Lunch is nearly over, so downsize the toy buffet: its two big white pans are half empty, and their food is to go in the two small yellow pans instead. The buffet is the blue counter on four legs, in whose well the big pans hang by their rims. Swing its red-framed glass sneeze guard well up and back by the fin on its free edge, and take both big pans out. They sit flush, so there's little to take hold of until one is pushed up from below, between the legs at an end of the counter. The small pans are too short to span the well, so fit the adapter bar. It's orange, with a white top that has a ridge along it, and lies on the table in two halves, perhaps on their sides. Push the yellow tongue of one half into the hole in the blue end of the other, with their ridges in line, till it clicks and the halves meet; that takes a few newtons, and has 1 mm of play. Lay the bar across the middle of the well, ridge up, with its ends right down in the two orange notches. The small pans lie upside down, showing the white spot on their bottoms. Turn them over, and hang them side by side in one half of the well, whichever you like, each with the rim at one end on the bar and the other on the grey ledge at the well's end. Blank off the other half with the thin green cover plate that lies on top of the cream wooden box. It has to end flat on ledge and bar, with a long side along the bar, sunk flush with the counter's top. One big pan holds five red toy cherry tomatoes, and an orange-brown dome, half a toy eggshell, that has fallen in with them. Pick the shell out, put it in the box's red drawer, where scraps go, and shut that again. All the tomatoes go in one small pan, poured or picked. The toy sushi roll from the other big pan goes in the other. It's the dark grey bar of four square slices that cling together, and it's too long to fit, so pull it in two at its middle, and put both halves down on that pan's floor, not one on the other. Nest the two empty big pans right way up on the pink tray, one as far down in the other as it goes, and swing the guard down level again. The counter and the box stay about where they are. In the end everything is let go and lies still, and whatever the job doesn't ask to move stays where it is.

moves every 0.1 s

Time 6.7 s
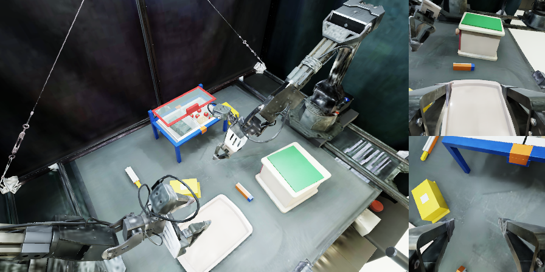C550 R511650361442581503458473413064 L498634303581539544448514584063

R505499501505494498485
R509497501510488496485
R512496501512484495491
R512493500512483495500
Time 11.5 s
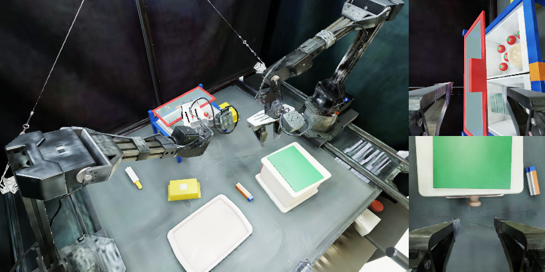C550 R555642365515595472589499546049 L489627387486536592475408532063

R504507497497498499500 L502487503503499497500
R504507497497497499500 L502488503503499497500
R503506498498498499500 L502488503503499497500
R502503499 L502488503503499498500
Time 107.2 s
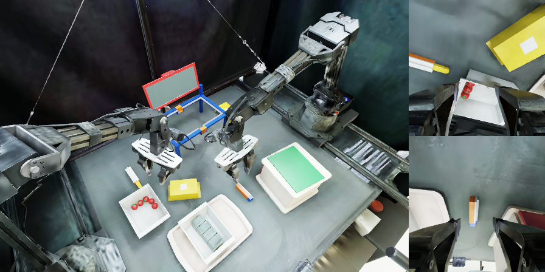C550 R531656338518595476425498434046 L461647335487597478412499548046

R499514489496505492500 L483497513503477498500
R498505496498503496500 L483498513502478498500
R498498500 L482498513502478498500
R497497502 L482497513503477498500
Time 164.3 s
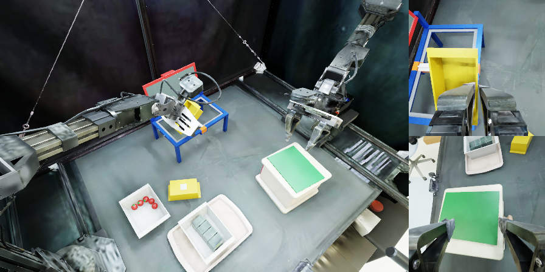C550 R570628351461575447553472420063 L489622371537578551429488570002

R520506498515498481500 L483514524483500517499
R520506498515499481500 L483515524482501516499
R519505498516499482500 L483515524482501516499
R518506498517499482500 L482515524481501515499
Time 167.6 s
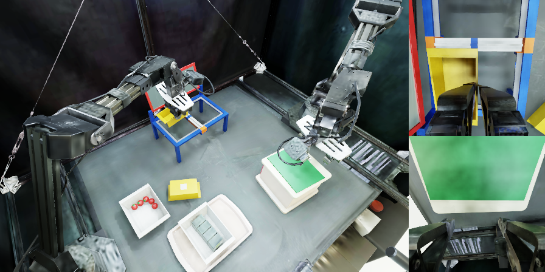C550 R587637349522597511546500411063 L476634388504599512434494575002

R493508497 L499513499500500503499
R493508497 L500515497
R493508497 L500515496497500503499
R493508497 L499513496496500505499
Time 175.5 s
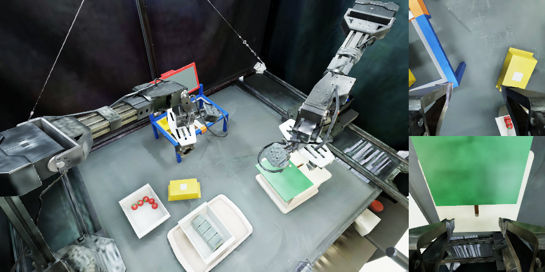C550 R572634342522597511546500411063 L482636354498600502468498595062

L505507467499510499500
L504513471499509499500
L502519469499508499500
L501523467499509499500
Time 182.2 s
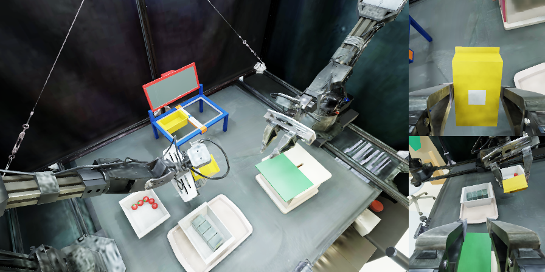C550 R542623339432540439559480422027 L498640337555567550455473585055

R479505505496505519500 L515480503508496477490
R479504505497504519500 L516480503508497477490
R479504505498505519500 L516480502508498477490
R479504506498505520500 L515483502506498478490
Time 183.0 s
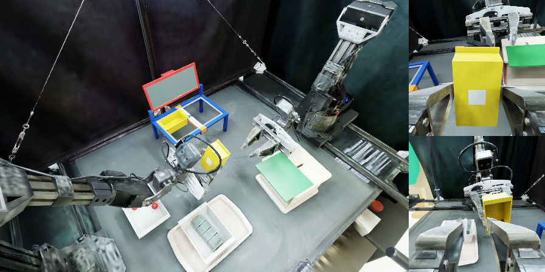C550 R529621340417500445555499417027 L507628339576525560441487580055

R498505503 L509491501502500486490
R499505502 L509491501502501486490
R499506503 L506493500501501491490
R499506503 L505494500501501492490
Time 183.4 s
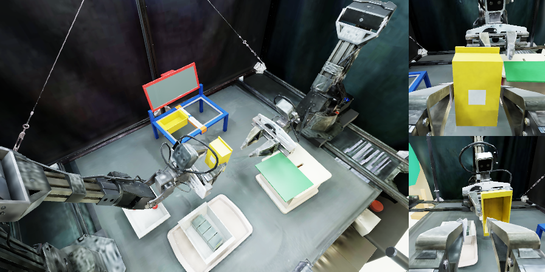C550 R528621340417499445555499417027 L510626339578513561440493579055

R499506503 L505494500501501491490
R499506503 L507493500501501490490
R499506504 L507493500501501490490
R499506504 L507492501502501490490
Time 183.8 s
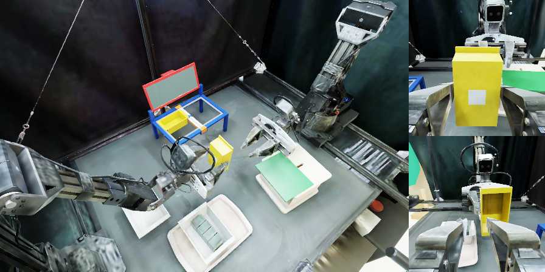C550 R528621340417499445555499417027 L511624339580505560440499580055

R499506504 L506493501502501493490
R500506503 L504494501501500496490
R500506503 L503496501
R500506503 L502497501
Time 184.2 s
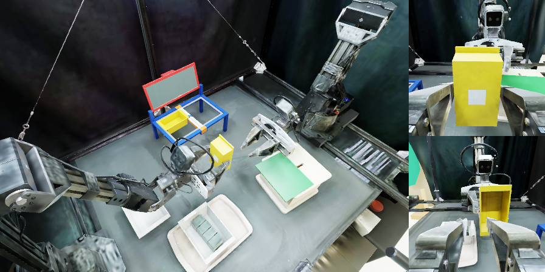C550 R528621340417499445555499417027 L512624339580501560440500580055

R500506503 L502497502
R500506503 L502496502
R500506503 L502497502
R500506503 L503497501
R500506503 L502497502
R500506503 L502497502
R500506503 L502497502
R500506503 L502497502
R500506503 L502497502
R500506503 L502497502
R500506503 L501497501
R500506503 L501497501
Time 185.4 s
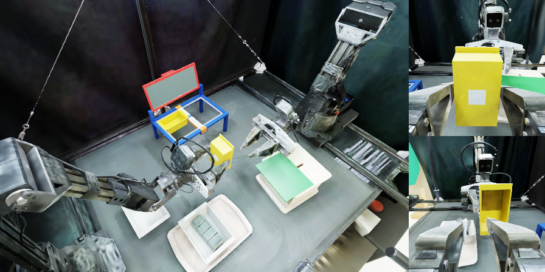C550 R528622340417500445555500417027 L512623339580501560440500580055

R500504503 L501497501
R500502502 L501498501
R501502502 L501497501
R501503502 L501498501
R501502501 L501498501
R501502502 L501498501
R501502501 L501498501
R501502501
R501502501
R501502501
R501502501
R501502501
R492503497
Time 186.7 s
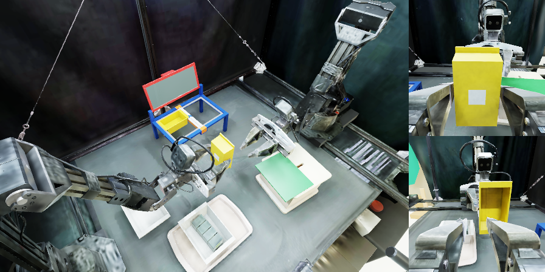C550 R528622341416500445555500416027 L512623339580500560440501580055

R485504495501499500500
R483503494
R485501493
R488499492
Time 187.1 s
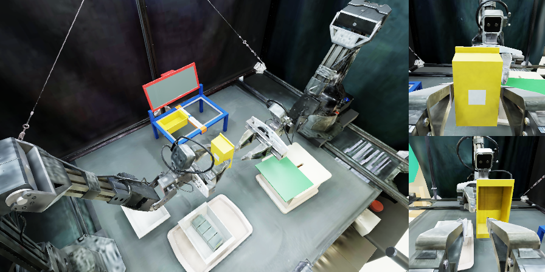C550 R523623339417501445555502417027 L512623339580500560440501580055

R490498493
R493499495
R493499496
R493499496
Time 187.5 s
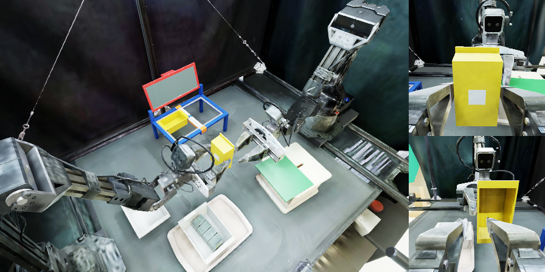C550 R520623337417501444556502417027 L512623339580500560440501580055

R492498495
R492498495
R494498495
R496498497
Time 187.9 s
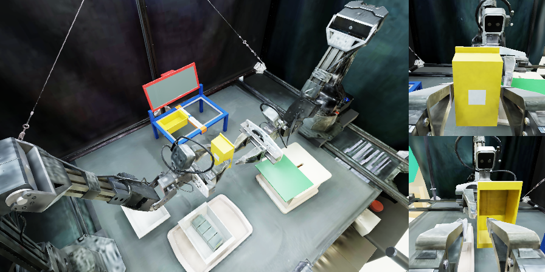C550 R519623336417501444556501417027 L512623339580500560440501580055

R498498499
R498498500
R498498500
hold
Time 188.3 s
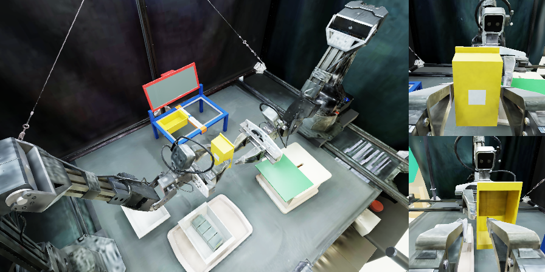C550 R518623336417501444556501417027 L512623339580500560440501580055

hold
R500498499
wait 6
R499499500500499500473
R499499500500499500473
R500499500500500500486
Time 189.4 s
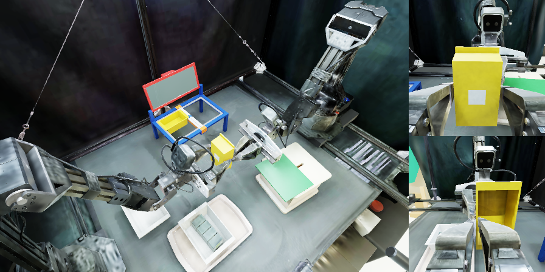C550 R518623336417501444556501417002 L512623339580500560440501580055

hold
hold
hold
L500500500500500500514
L500501499500501500510
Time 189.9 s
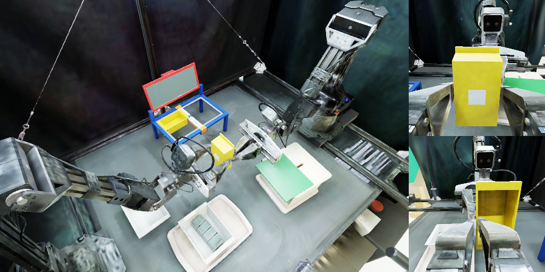C550 R518623336417501444556500417002 L512623339580500560440501580058

L500500500500500500508
hold
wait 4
L490500493
L480500485
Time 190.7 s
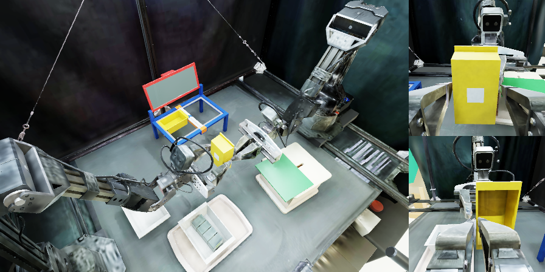C550 R518623336417501445555500417002 L511622338580500560440501580062

R513500507 L473501481
R525500515 L472502481
R525500516 L478502485
R507501517505501495499 L494503490506501505500
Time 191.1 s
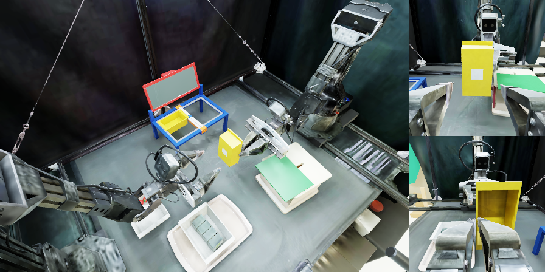C550 R524622339417501444556501417002 L504622333580499560440500580062

R490503519511503490499 L508503493513501509500
R480504523514505486499 L516504493517501512500
R475503525515506486499 L521504492517502512500
R475502523515505485499 L521503493517502512500
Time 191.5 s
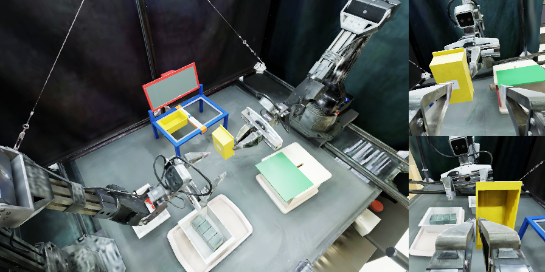C550 R519624346417523449553507416002 L509622331581498558443475578062

R475501522515504485499 L521503494517502512500
R476500522515504485499 L522503494517502512500
R476499521515503485499 L522504494517501512500
R477499520514503484499 L522504494518501512500
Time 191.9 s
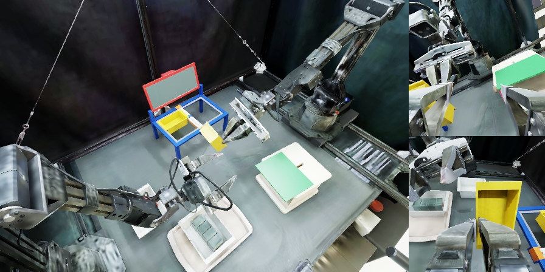C550 R512624352422547458553513416002 L516622329582497557450450570062

R477499521514502484499 L522504494517501512500
R478499521514502484499 L521505494517501512500
R478500520513502483499 L521506494517502512500
R479501519513502483499 L520507494517502512500
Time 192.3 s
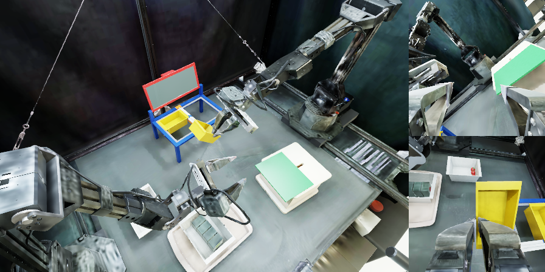C550 R506624358433568469556518419002 L524622327584497555460428557062

R479501520513502483499 L519508495517502512500
R480502520513501483499 L519510494517502512500
R480502520513501482499 L518513494517502512500
R481502519512501482499 L517514494517501511500
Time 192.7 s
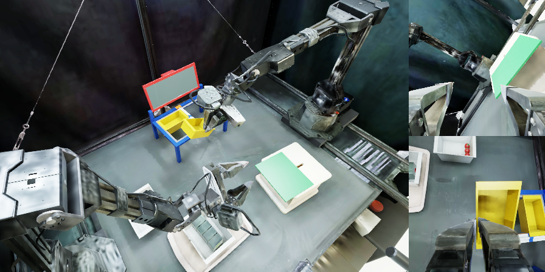C550 R500625364449584482560519422002 L530625326585498553474412539062

R481502519511501482499 L516515495517501511500
R481503519511501482499 L516516494517502511500
R482503519511502481499 L515517495517502511500
R482503519510502481499 L515517495517502511500
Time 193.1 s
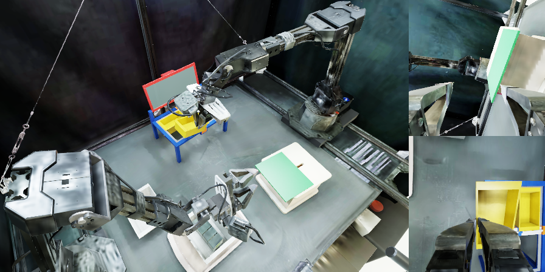C550 R494627369470595495564516425002 L535630324586499551489402518062

R482503520510501482499 L515517495517502511500
R484503518508501484499 L514520498513501508500
R486502516507502487499 L512523499508501505500
R488500514505502489499 L511521500505501503500
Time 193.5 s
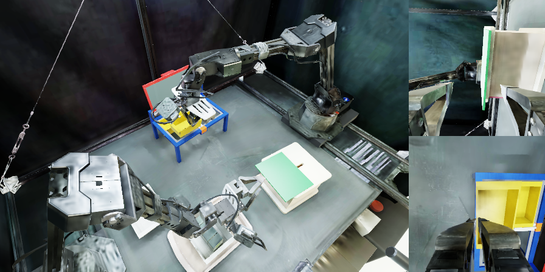C550 R490630374489599505567511426002 L540637324587501550499400503062

R490499512504502492499 L509518501504500502500
R492501511503502494499 L505511500
R493503510502501495499 L503504499
R493503510502501496499 L501501498
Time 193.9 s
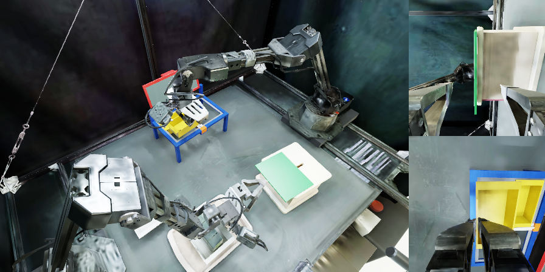C550 R488632376498600509567509427002 L542641325587500550500400500062

R493502509502502496499 L501500498
R493502509502502497499
R494502509501502497499
R494500509501502498499 L500501498
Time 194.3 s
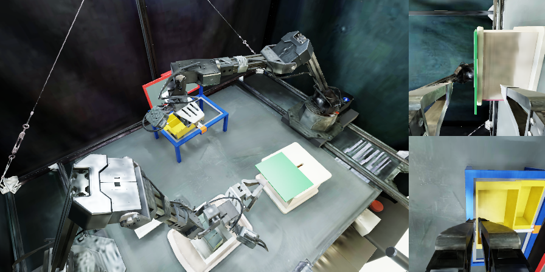C550 R486634377502599512567507426002 L542641325587500550500400500062

R496498508 L500501498
R497496506
R497496505
R498496505
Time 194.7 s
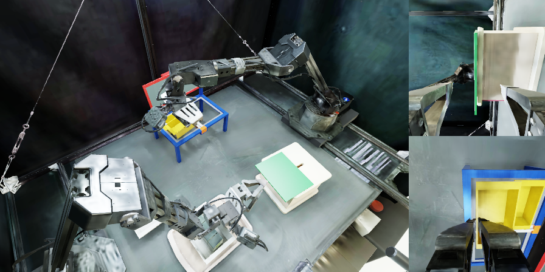C550 R486634377504599513567507426002 L542641324587500550500400500062

R498495505
R498495505
R498495505
R498495505
R498495505
R498495504
R499496503
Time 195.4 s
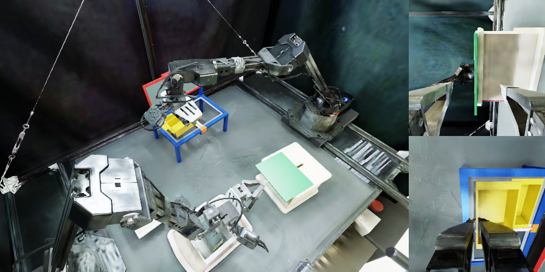C550 R485634378503599512566507425002 L542641324587500550500400500062

R499497501
R500498500
hold
R500497500
hold
hold
R500497500
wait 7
R501503502 L509500505500500500482
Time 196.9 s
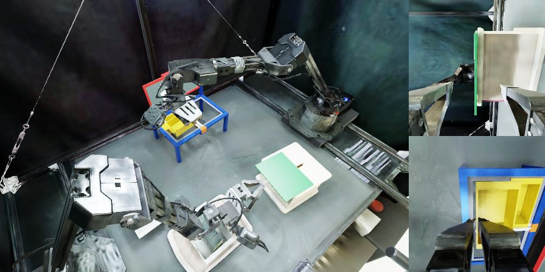C550 R485634379503599512566507425002 L542641324587500550500400500059

R502509503500499501499 L518500510500501501482
R501512502 L524499513500500500489
R500511501 L523497515
R500508500 L518497513
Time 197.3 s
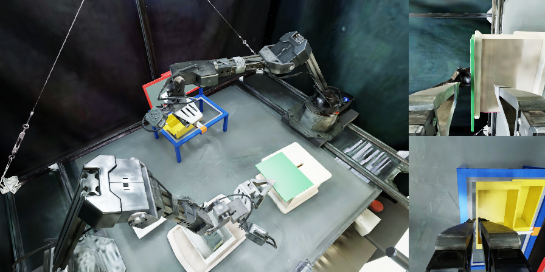C550 R485637379502599512567508426002 L549642327587501549501400502045

R500508500499500502499 L510497510
R500510500497500504499 L505496507
R501511500495500506499 L502496505
R501510500495501506499 L502495505
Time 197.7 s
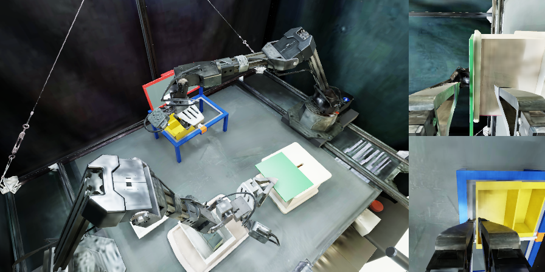C550 R485640379497600508566508426002 L550642328587502549501400502045

R502508501496501504499 L502495504
R502509500 L502496504
R502510499 L502496504
R502510500 L502495504
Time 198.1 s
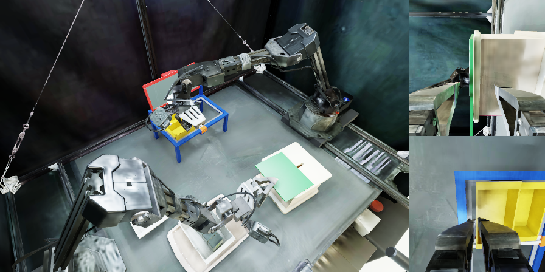C550 R485642379494600506566508425002 L550642328587502549501400502045

R502509500 L502496504
R502508500 L502496504
R501505500 L501496505
R501504500 L502496504
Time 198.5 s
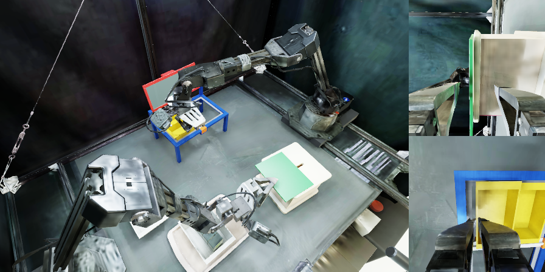C550 R485643379494600505566508425002 L550642328587502549501400502045

R501504500 L502496504
R501504500 L502496504
R501504500 L502496504
R501504500 L501496505
R501504500 L501497504
R501504500 L501498503
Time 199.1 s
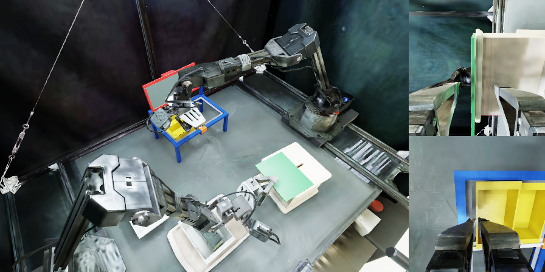C550 R485643379494600505566508425002 L550641328587501549500400501045

R501503500 L500498502
R501503500
R501503500
R501503500
R501503500
R501503500
R501502499
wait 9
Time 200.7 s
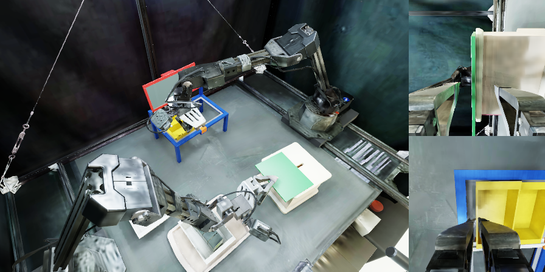C550 R485644379494600505566508425002 L550641329587501550501400501045

R500500500500500500514
R500501500500500500508
R500500500500500500505
hold
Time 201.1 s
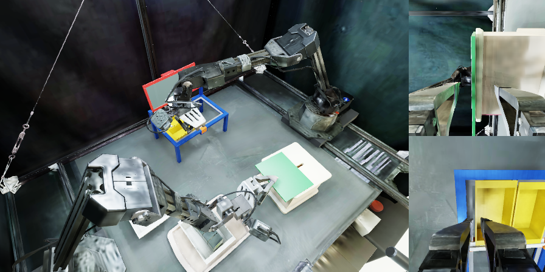C550 R485644379494600505566508425010 L550641329587501550501400501045

R500489499
R501478499
R500469498 L500499500500500500460
R500463497 L500499500500500500460
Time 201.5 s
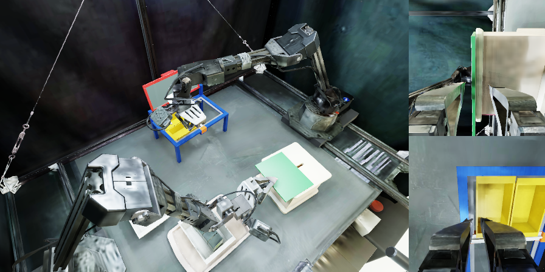C550 R486639379497600506565507425009 L550641329587501550501400501021

R512465498501492506540 L501499499500501500470
R525470500502485511540 L501500499500501500490
R533475500503480513532
R537480498503478513513
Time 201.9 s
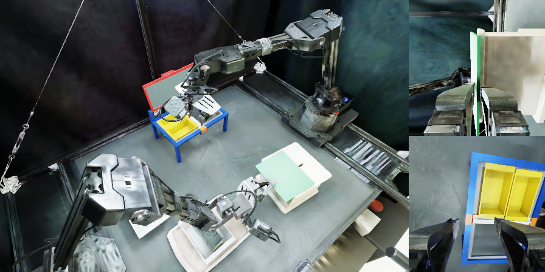C550 R495631381485599507575516436052 L550641329587501549500400500004

R538483499503478512500 L496488498
R538484501503479512500 L491476495
R533487501503482510500 L483477508498499501497
R528489500503484509500 L477486520497498503497
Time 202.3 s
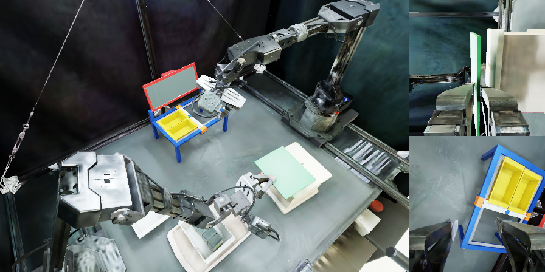C550 R507625382471596506585528456054 L548634329587501549501400501004

R525492499503485508500 L472494532496497505497
R517496498502490505500 L478498525497497504497
R517496499502490505500 L479499523496498504497
R520496499502488505500 L479498523495499504497
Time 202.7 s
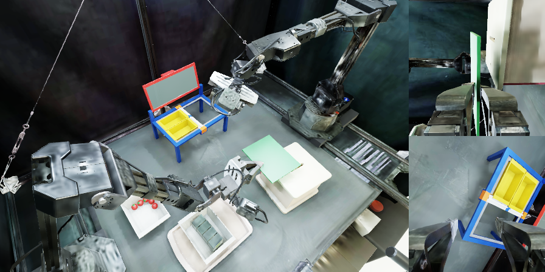C550 R514623383464593504588536467054 L540632339585507551505400505004

R523493499502486507500 L474497529495498505497
R517496497502490505500 L478498525497497504497
R517497498502490505500 L479499523497498504497
R519498498502488505500 L479499523496499504497
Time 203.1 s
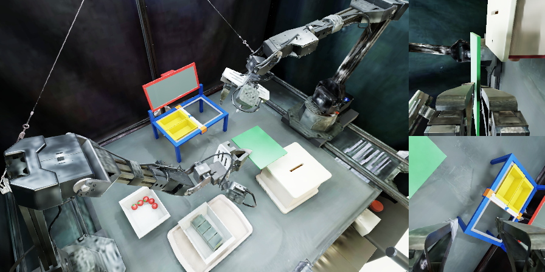C550 R521620384456590501588543479054 L533630348584512553509401509004

R523496499502486506500 L475497529495498504497
R517498498502490504500 L479499524496497503497
R517498497502490504500 L481497524497498503497
R520499497503488504500 L482494525497499503497
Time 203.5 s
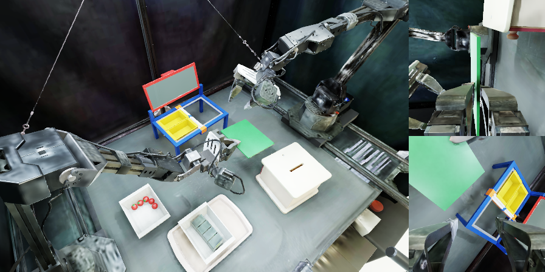C550 R527617385450587497587549491054 L525629357582519554513402514004

R523497498503486505500 L477492532496498504497
R516500498502490504500 L480494527497497503497
R516500498502491504500 L482494525498498503497
R519500497502489504500 L482495527497498503497
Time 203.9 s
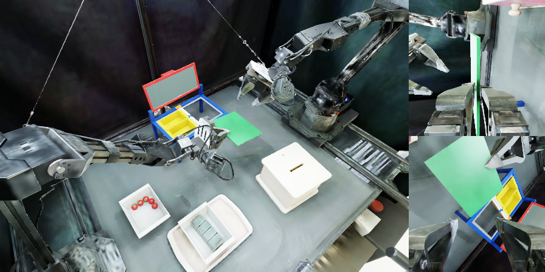C550 R534614386445583492583556503054 L518627366579525556517403518004

R523498498502486505500 L478493532497498504497
R516501498502490503500 L481495527498497503497
R516501498502491503500 L482496526498498503497
R518500499502489503500 L482496527497498503497
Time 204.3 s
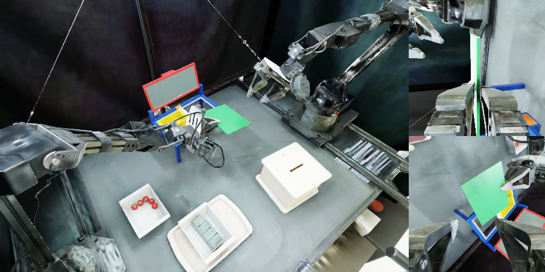C550 R541612386440579487577561515054 L511626376577530557520405523004

R522499498502487504500 L478496532497498504497
R516501498502491502500 L481499526498498504497
R516502500502492502500 L481502527497498504497
R519502500503490503500 L481504528496498504497
